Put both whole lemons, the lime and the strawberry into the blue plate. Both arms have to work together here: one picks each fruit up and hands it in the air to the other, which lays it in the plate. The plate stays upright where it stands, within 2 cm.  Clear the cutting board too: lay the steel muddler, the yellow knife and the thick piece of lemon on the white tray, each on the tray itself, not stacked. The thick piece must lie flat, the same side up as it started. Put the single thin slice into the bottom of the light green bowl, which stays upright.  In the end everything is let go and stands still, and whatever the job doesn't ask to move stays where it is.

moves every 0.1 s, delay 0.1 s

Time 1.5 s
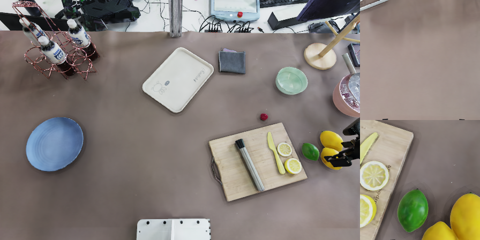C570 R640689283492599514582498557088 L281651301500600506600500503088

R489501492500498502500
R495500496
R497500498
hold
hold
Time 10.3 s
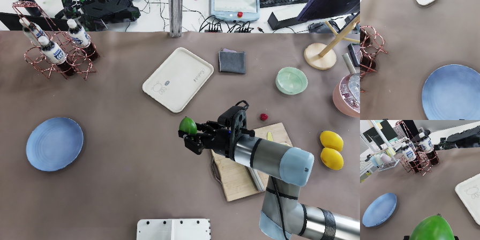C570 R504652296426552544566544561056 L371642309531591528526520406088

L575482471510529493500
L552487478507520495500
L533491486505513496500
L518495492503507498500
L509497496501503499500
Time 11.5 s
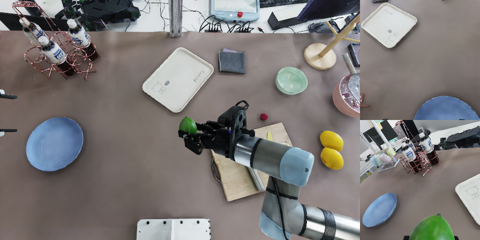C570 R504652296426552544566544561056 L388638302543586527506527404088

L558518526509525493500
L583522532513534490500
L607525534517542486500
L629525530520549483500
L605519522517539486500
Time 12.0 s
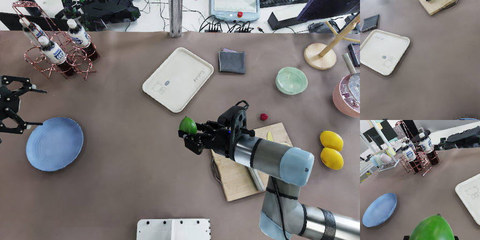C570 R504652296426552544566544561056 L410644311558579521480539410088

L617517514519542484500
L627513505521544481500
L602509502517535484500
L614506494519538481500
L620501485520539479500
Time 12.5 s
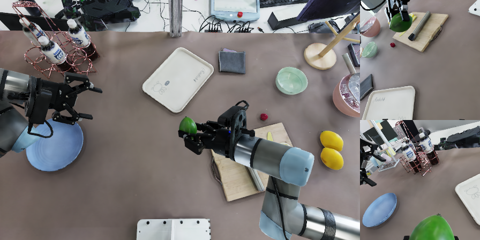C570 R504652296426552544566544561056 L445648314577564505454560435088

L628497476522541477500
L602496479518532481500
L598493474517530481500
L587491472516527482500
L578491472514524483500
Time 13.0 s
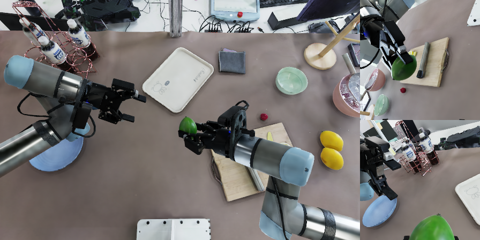C570 R504652296426552544566544561056 L478647307587547486451580466088

L562492476512519486500
L542494483508513490500
L524497490505507494500
L512499495502504497500
L506500498
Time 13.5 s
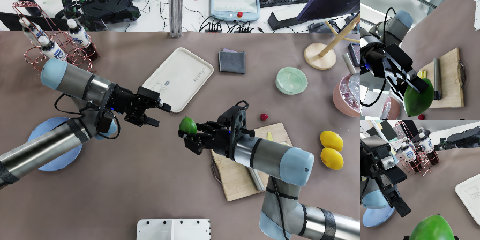C570 R504652296426552544566544561056 L493645301589538476457588482088

L503500499
hold
hold
hold
hold
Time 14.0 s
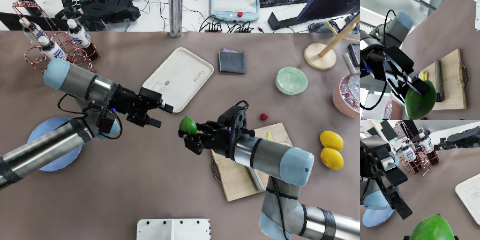C570 R504652296426552544566544561056 L495646300589538475457589482088

hold
L516506494
L547518480
L563524472
L556521475
L540515482
L523508489
L512504495
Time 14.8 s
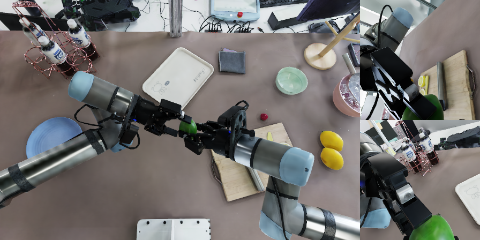C570 R504652296426552544566544561056 L508651294589538475457589482088

L506502498
L503501499
hold
hold
hold
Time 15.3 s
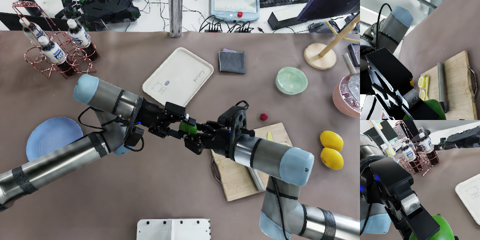C570 R504652296426552544566544561056 L510651294589538475457589482088

L499499501500500500460
L499499500500500500460
L499499500500500500460
hold
L499499501500500500460
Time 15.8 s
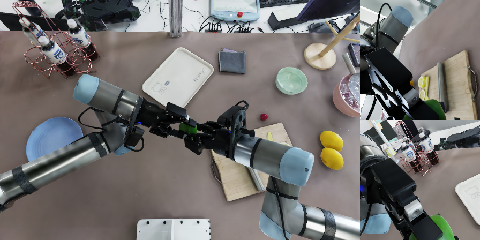C570 R504652296426552544566544561056 L510651293589538475457589482063

L499500501500500500460
L499500501500500500460
L499500501500500500460
R500500500500500500526 L499500501500499500460
R500500500500500500526
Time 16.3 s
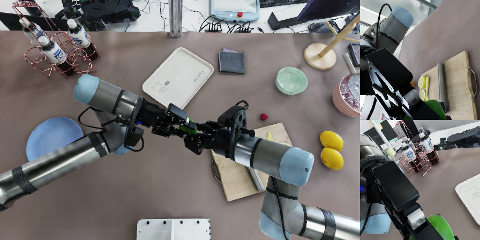C570 R504652296426551544566544561056 L510651293589538475457589482057

R500500500500500500526
R500500500500500499526
R501500500500500499525
R501500500500500499510
hold
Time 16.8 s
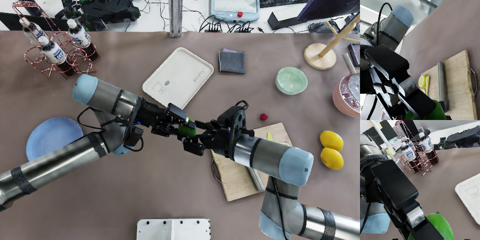C570 R504652296427552543567543561082 L509651294589538476457589482057

hold
hold
L492505501499499501490
L469518507494496506490
L433536515487491512490
L389554522478484520490
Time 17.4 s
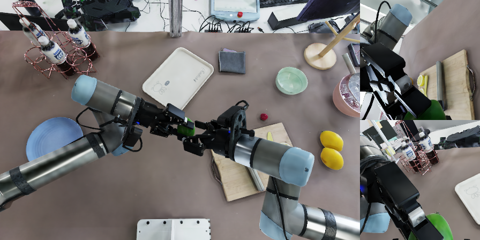C570 R504652296427552543567543561081 L506654295589540477455587479057

L401547520481485518490
L368556520475480522490
L398540513481484517490
L364547510474477521490
L394535506480482516490
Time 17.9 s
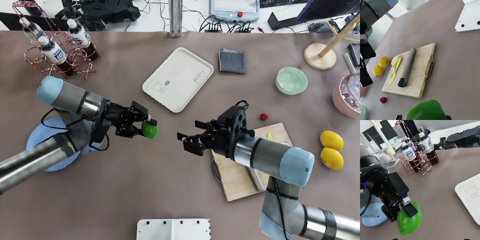C570 R504652296427552543567543561081 L468670301582554482445566449057

L359540501473475521490
L391529499479480516490
L360531491472473520490
L392522491479478515490
L367522481473472518490
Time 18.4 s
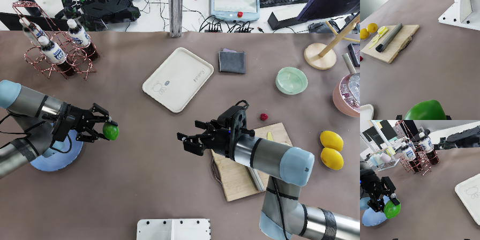C570 R504652296427552544567543561081 L434680301575565486449542425057

L399515483480478514490
L381514474476473516490
L377511467475471516490
L402507472480477512490
L408504470481477511490
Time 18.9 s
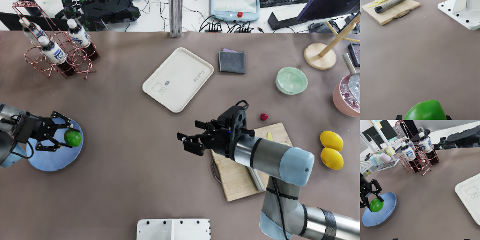C570 R504652296427552544567543561081 L399685294567573488468514406057

L431502475485482508490
L452501482489487506490
L470500488493492504490
L484500493496496502490
L492499497
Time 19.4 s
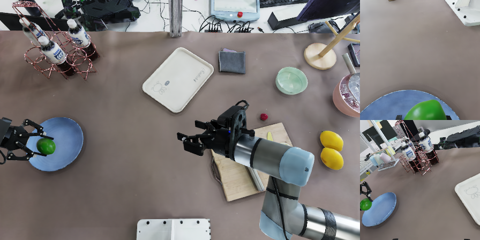C570 R504652296427552544567543561081 L383685288563576488481501402057

L496499499
L498499500
hold
hold
hold
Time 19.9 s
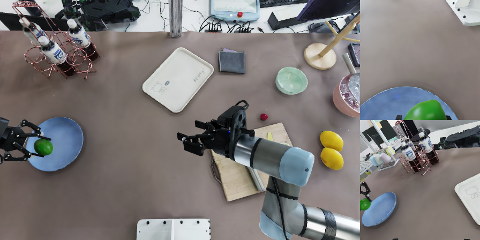C570 R504652296427552544567543561081 L382685288563577488482500402057

hold
L511520501
L532557499
L543575496
L539566496
L529547495
L518527496
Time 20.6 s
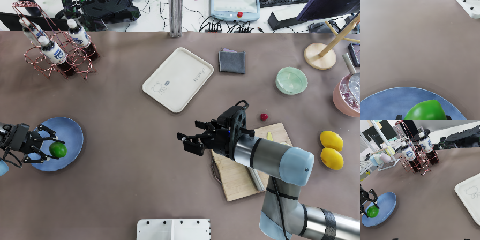C570 R504652296427552544567543561081 L390701288563577488482500402057

L510514498
L505506499
L503503499
L502501499
hold
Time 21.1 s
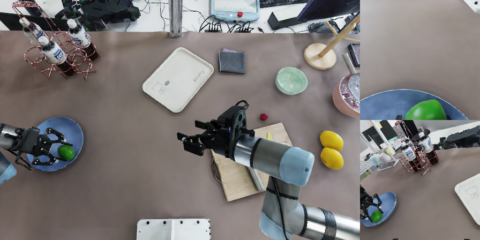C570 R504652296427552544567543561081 L392704287563577488482500402057

hold
hold
R499500500500500501479 L500499500500500500514
R499500500500500501479 L500499500500500500512
R499500500500500501479 L499499500500500500512
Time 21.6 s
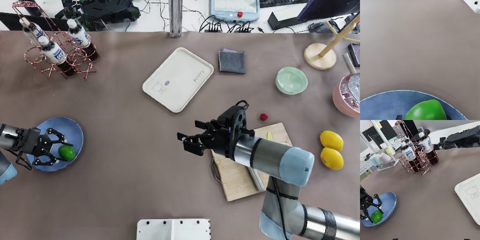C570 R504651296426552544567543561081 L393704287563576488482500402057

L499499500500500500512
R500500500500500500488 L499500500500500500512
hold
hold
hold
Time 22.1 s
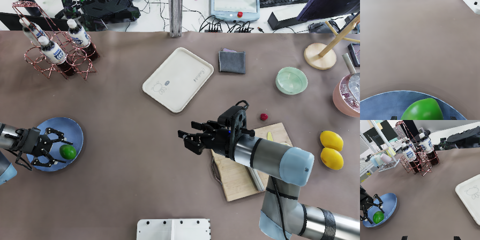C570 R504652296426552544566544561060 L393704287563576488482500402069

L505494498501500499500
L518477492504502496500
L535453483507504493500
L552428472510507489500
L562410464511508486500
L562404461511508486500
L551417465509507488500
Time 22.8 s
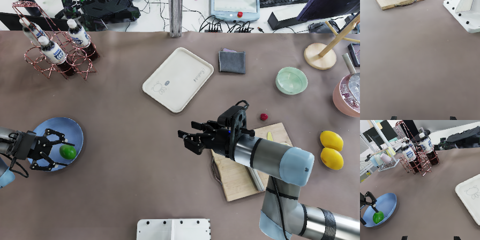C570 R504651296426552544566544561060 L405686280570571491477510403069

L536441474507505491500
L522463483504503495500
L512481491502501497500
L506491495
L503496498
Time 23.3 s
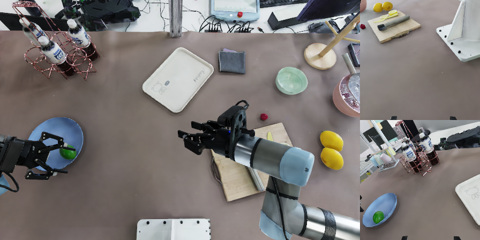C570 R504651296426552544566544561060 L413672274575566492474517405069

L502498498
hold
hold
hold
hold
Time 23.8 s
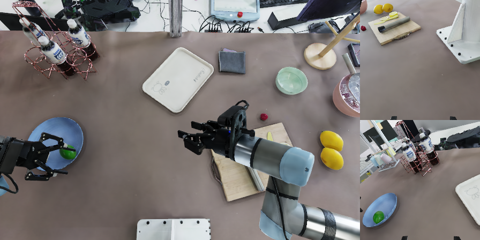C570 R504651296426552544566544561060 L414671274575566492475517405069

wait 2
R521519511499503494500
R578562536496509480500
R577561536496509480500
R652601558492517466500
R629582546493515472500
R604562535495512478500
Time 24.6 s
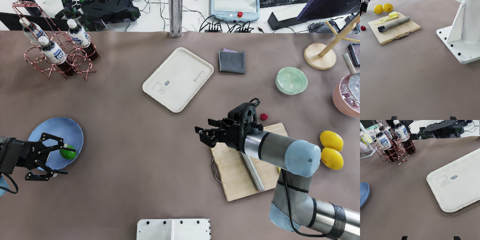C570 R528670307443567547580531552060 L414671274575566492475517405069

R661577538491518470500
R629559528493515477500
R606546521494512481500
R645553519491517476500
R613539513493513482500
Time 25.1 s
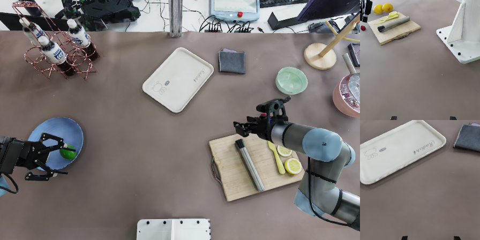C570 R565688316468582548592513538060 L414671274575566492475517405069

R622538510492515481500
R588526505494511487500
R559516502496507491500
R534509501498504495500
R517504500499502497500
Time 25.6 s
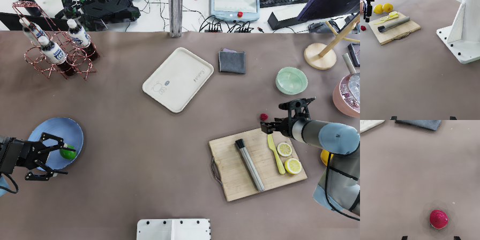C570 R594697318487588545597501526060 L414671274575566492475517405069

R509502500
R504501500
R502500500
hold
hold
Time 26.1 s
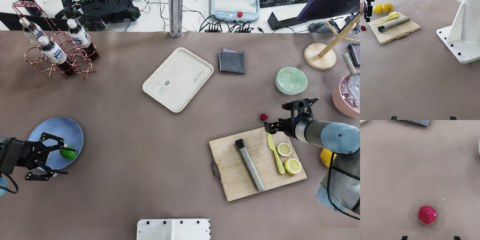C570 R596698318489589545597499525060 L414671274575566492475517405069

hold
R498499501
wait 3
R496511510
R491531528
R490542537
R492537533
R494527523
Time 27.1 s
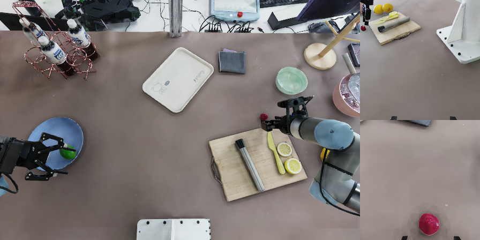C570 R594704324488588545597500525060 L414671274575566492475517405069

R497515513
R499508506
R500504503
R501503501
R501502500
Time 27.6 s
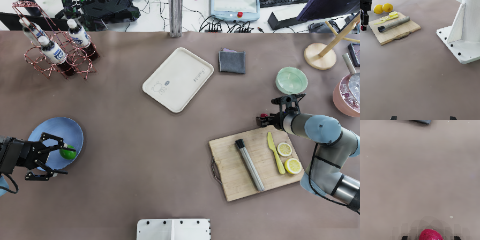C570 R593708327488588545597500525060 L414671274575566492475517405069

hold
hold
hold
hold
R500499500500500500460
R500499500500500500460
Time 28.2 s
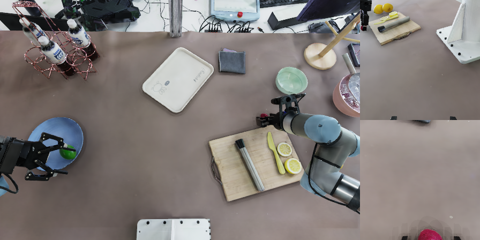C570 R593708327489588545597500525060 L414671274575566492475517405069

R500499500500500500460
hold
R501500500500500500460
R501500500500500500464
R500494500500500500470
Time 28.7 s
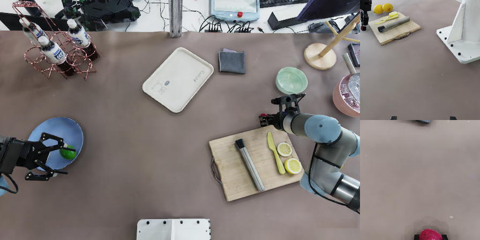C570 R593708327488588545597500525031 L414671274575566492475517405069

R500488500500500500470
R500482500500500500470
R500479500
R500477500
R500476500
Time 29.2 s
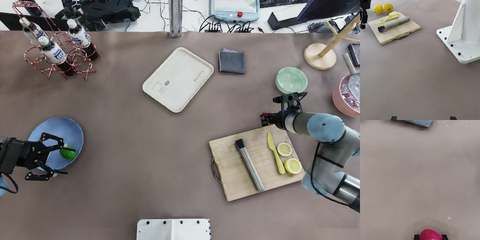C570 R593703327488588545597500525031 L414671274575566492475517405069

R500478500
R500484500
R500489500
R500494500
R500497500
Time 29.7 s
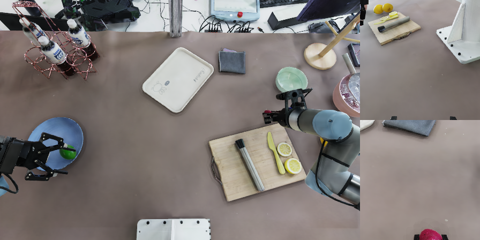C570 R593698327488588545597500525031 L414671274575566492475517405069

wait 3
R495499500500500501490
R484496501501498505490
R465491502503497510490
R442484502505494516490
R420476501506492522490
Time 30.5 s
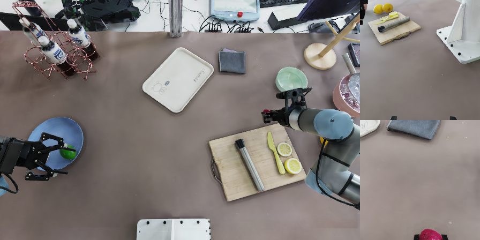C570 R588696328483587546596504527031 L414671274575566492475517405069

R401466497507489528490
R386455492507487534490
R377444485507485539490
R403454486506488531490
R402446479505487533490
